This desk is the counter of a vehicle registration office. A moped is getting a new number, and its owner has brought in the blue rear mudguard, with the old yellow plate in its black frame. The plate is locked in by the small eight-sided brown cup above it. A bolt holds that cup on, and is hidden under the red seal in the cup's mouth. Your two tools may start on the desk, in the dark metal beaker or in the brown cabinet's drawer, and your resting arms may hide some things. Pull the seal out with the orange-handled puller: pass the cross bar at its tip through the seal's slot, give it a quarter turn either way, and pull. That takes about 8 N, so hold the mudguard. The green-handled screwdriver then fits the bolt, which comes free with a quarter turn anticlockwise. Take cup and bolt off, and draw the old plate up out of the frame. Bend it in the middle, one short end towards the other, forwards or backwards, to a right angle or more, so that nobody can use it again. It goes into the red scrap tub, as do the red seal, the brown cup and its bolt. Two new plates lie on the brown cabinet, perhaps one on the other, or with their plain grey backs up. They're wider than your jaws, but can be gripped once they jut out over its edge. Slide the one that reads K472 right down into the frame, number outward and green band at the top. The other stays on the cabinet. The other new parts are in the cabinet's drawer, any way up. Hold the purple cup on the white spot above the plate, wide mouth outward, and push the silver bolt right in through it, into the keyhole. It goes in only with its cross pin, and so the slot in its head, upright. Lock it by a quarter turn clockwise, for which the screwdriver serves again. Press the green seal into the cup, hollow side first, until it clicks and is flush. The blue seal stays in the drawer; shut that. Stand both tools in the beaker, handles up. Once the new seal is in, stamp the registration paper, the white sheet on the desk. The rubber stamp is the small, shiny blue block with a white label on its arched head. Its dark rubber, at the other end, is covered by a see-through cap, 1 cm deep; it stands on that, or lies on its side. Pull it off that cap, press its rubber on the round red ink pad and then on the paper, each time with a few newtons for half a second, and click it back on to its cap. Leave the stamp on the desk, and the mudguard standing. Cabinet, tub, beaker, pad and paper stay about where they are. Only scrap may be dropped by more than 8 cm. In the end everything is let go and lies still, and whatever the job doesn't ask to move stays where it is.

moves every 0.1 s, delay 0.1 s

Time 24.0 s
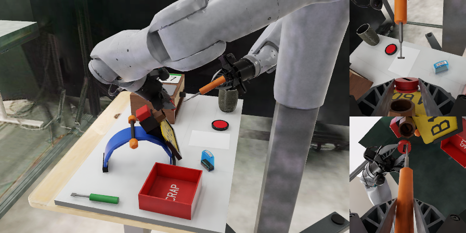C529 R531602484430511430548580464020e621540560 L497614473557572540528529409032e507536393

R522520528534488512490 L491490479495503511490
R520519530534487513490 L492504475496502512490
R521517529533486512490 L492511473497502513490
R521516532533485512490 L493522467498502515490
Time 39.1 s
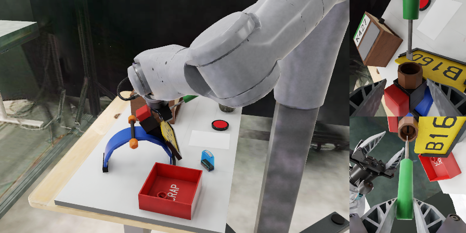C529 R520607481455536418548587512020e606540565 L487619472501572570545562436056e522540366

L503503499
L503503499
L503503499
L502503499
L501502499
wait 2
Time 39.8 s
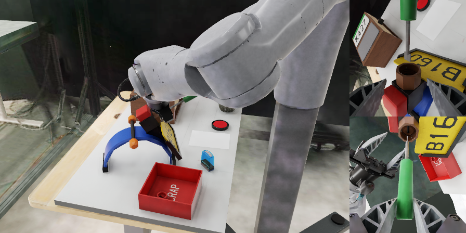C529 R520607481455536418548587512020e606540565 L487619472501572570546562436056e522541366

L501504502
L501507505
L501511509
L502514512
R496503500499499500490 L502514512
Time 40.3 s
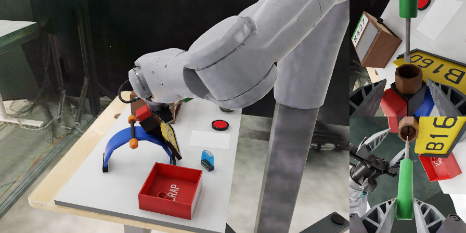C529 R520607481455536418548587512020e605541565 L487623475501572570546562436056e522543369

R491506500499498500490 L502513510
R487508500 L501510507
R486508499500498500490 L502507505
R490506498 L501504502499500500460
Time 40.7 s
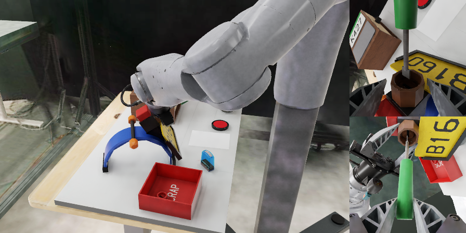C529 R516609481457536417548587512020e604545563 L488626479501572570546562436056e521545372

R492503498 L500502500499500500460
R496503498 L500501499500500500460
R497503499 L500501499500500500460
R498502499 L499501500500500500460
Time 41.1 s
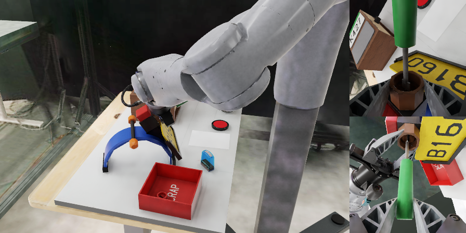C529 R513610481457535417548587512020e602547562 L488627479502572569546561435042e521546372

L500501500
R500501499
R500502500
R500502500
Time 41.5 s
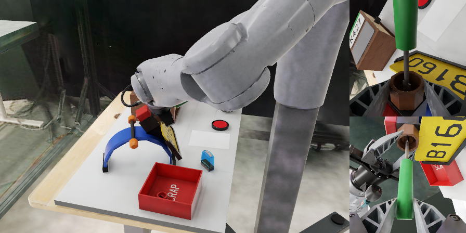C529 R513611480458535417548587512020e602548562 L488627479502572569546561435042e521546372

R500501499
R499500499
R499500499
hold
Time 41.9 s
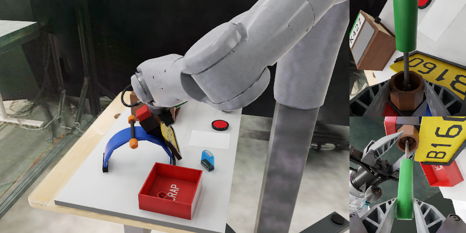C529 R512611480458536417548587513020e601548562 L488627479502572570546561436042e521546372

R500501499
R498502499
R498502499
hold
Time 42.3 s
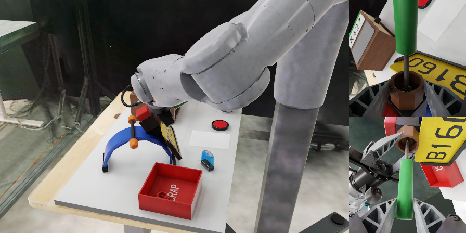C529 R512611480458535417548587512020e601549561 L488627479501572570546561436042e521546372

hold
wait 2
R500501500507497501490
R500502500513493501490
R500501502522488503490
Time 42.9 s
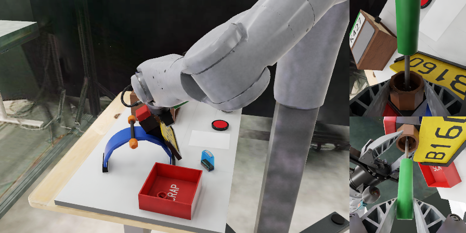C529 R512612480462542418547586522020e599548562 L488627479501572570546561436042e521546372

R500501502528484504490
R499500502530483505490
R498499502530482505490
R498499501530482505490
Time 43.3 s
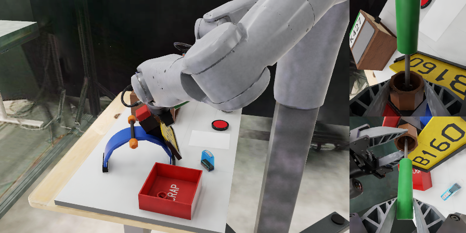C529 R512612480475569432534572560020e593547563 L488627479501572570546561436042e521546373

R497499501530483506490
R497498500530483506490
R497498499530482505490
R497498498529482505490
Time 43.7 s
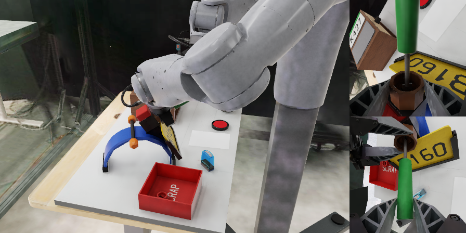C529 R512613482484591463510539592020e581550559 L488627479502572570546561436042e521546373

R497498498529482505490
R497498497525484505490e453494483
R497498496522486504490e451482488
R496497499516490503490
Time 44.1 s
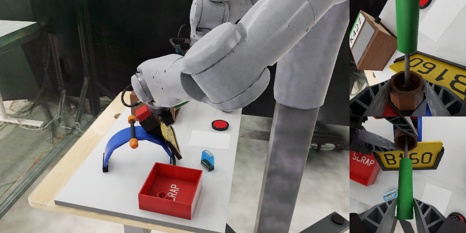C529 R513613482483598501484497599020e563550552 L488627479502572570546561436042e521546373

R496497498511493503490
R497497499500499501490e483476505
R497497500492504500490e498478514
R501496502494504500490
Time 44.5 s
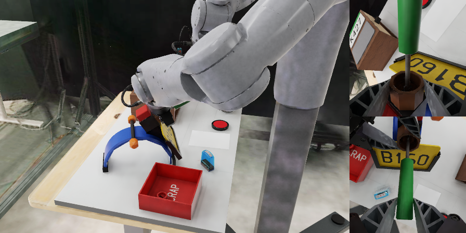C529 R513613481482598502482495598020e554543551 L488627479502572570546561436042e521546373

R504494503
R515490503 L501499500
R523486504e501479513 L503498500
R526485505e500474514 L506496500
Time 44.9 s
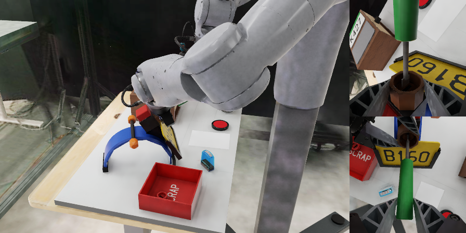C529 R518609482483598501483496599020e556539555 L488627479501572569546561436042e521546372

R523484508 L508495501
R518488506 L506496502
R514493503e499484506 L504497502
R507497502e496485504 L503497502
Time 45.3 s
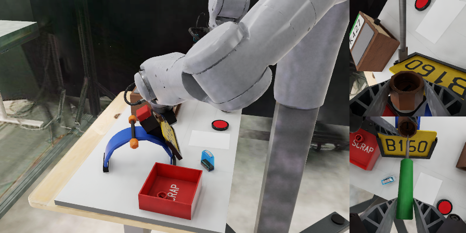C529 R526604483482598501483496598020e556533559 L490626479501572569546561435042e521545371

R500498503 L502498502
L501498502
L501498502
L501498502
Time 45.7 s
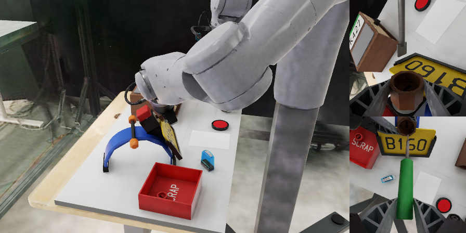C529 R526604484482598501483495598020e556530559 L491626479502572569546561435042e521545371

L501498502
L501499502
L500499501
hold
R496503505500504503490
R492507511501508506490
R495511513501508505490 L502497501
R496512511501507504490e500493502 L505496501
R495516512501508504490e498494501 L508495502
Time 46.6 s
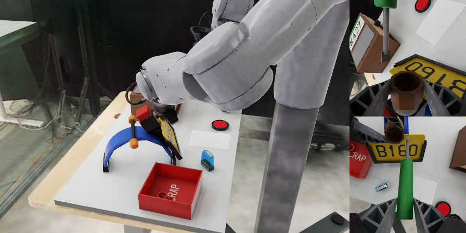C529 R524608488475597504495494600020e558531560 L492625479502572569546561435042e522545371

R489518515502509506490 L510494502
R490527516502511507490 L512492502
R491534518502512507490 L513492502
R492542520502513507490 L515490501
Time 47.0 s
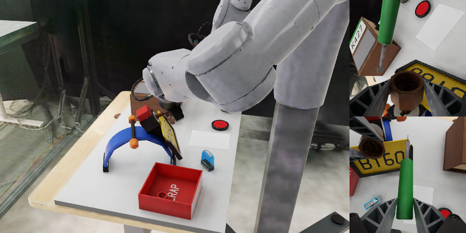C529 R517617495464593511511492599020e558533560 L496622480501572569546561436042e523544368

R490546522502514508490e501519492 L516489499500500499490
R491548521502514508490e499521489 L507488480499497494490
R490546520502514508490 L497487462499494490490
R492542517502512507490 L488497453498491490490
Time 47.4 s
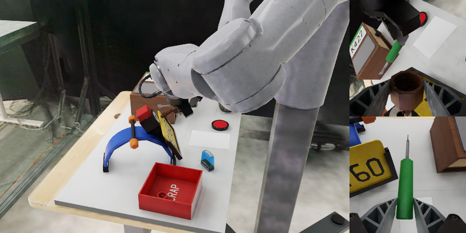C529 R511634504455587522533493594020e559541556 L501618473505572569553556437042e525541363

R493538515502511506490 L488506453497491489490
R494535513501510506490 L490520453495490487490
R493535513501510507490 L488528453494489487490
R492535514501510506490 L490535461495491489490e507509499
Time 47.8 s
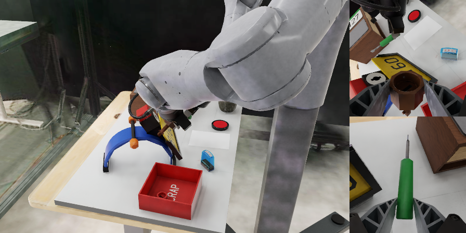C529 R507648511450581531548496588020e560550550 L497624454510574566571542443042e529538357

R492535513501510506490 L490540467495493490490e504515505
R495529510501508505490 L490544478497494492490
R499524505501506502490 L487548485498495494490
R499520502500503501490 L489544491499496495490
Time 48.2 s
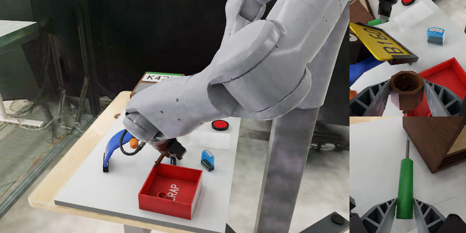C529 R504660516448577538558499582020e561557544 L493641444513576563579530447042e530544361

R499519500 L491539493499496496490
R502517500 L493528496499497497490
R502513499 L496520497499498498490
R501509498 L497509500500499499514
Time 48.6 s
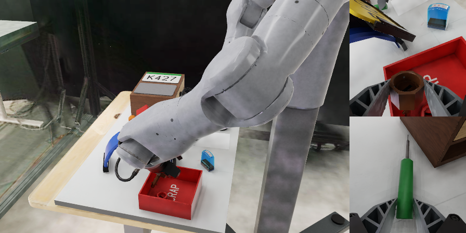C529 R504665516448576538558499581020e561560541 L491653441514576563582526450042e528550367

R501506499 L499503501500500499513
R501503499500501500515 L499500501500500500511
R501502499500501500515
R504490497500501500512 L497494497
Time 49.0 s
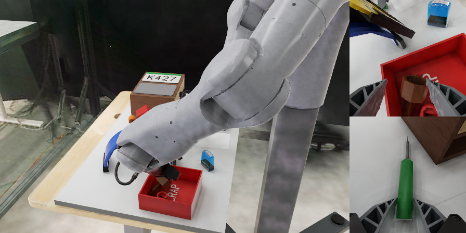C529 R504667516448576538559500581032e561561540 L491654441515576563583525450053e528550368

R507479495 L496489492
R505473494 L495481492499495495467
R505473496 L492474497499491491467
R503484498 L491469512498483482480
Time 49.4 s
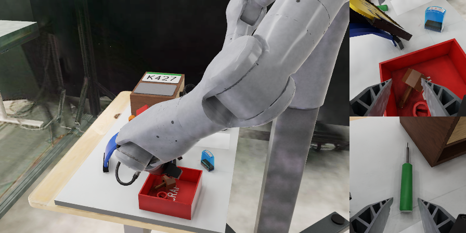C529 R506658513448576539559499581033e561558543 L492649439518576563588517455023e528549366

R500495500e504499504 L494469523496476474500
L495468531496475472500
R502501501 L495468531497475471500e497507510
R502501501 L495471527498478475500e499507509
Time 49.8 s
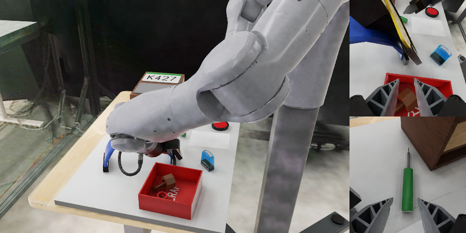C529 R506656513448576539559500581033e561557545 L491637448525571565596474491020e527548367

L498478523498480478500
L500486516498487484500
L499489512499491490500
L498494506499495496500
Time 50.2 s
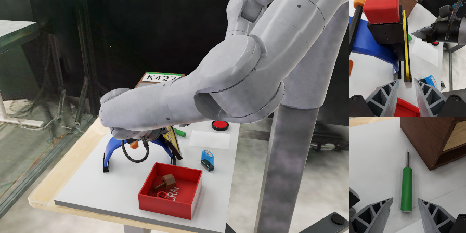C529 R506656513448576539559500581033e562557545 L491631454528567569587452511020e526550369

L499497503
L499499500
hold
hold
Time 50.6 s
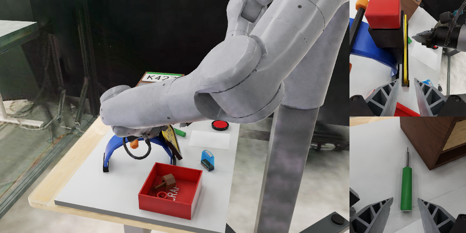C529 R506657513448576539559499581033e562557545 L491630455528566569586450513020e526550370

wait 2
L500504506
L502509511498499501500
L506514516
L508515518
L507513514
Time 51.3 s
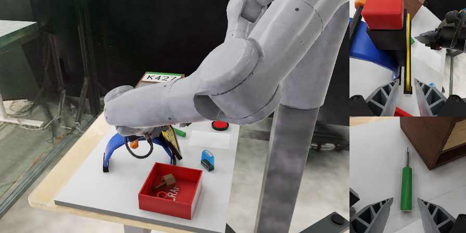C529 R506657513448576539559499581033e562557545 L491633460526568569586452515020e526552372

L505510510
L503505504499500500480
L502502502499500500480
L501501501500500500493
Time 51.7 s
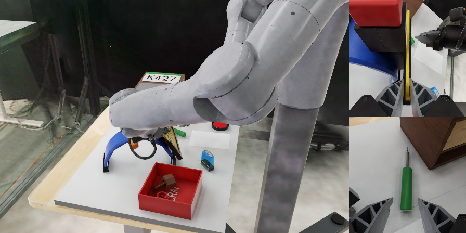C529 R506657513448576539559499581033e562557545 L493636463526568568586451515006e526554375

hold
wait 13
R500494498499493502491 L497497499
R499489497498486503491 L495492498
R500482499497477506494 L489482498
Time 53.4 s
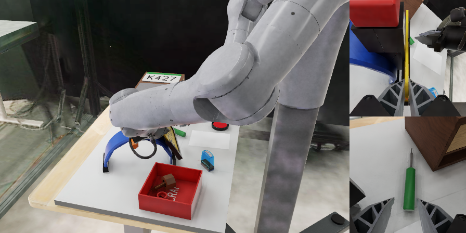C529 R506655512443576531550502586025e564554549 L493636463527568568586451516004e526553374

R499475499496471508500 L483471498
R503474502496470508500 L477463500
R500473502496470509500 L476460500
R500474503496470508500 L485460502
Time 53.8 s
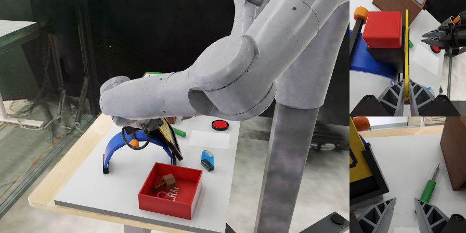C529 R506644507427568494505514599024e570543560 L487625461527569568585450516004e524549372

R499473503496469509500 L494460503
R498472504496470509500 L516468504497509513497
R498473505497471509500 L531476504492518525497
R497473504497470510500e512484508 L538480503492520525497
